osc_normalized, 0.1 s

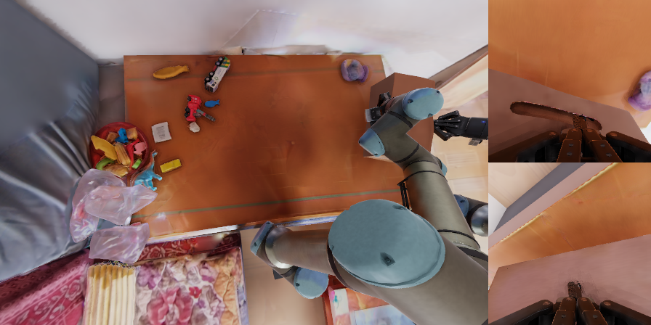R 427 -253 157, 46 52 -72, -75 66 0, 0. L 502 -53 174, 23 -45 -86, 97 8 22, 0. Camera 323 596 849, 11 -12 -99, -19 -98 10

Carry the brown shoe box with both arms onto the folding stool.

[-0.001, -0.041, 0.001, -0.001, -0.002, -0.010, 1.00, 0.002, -0.042, 0.000, -0.001, -0.002, -0.007, 0.99]
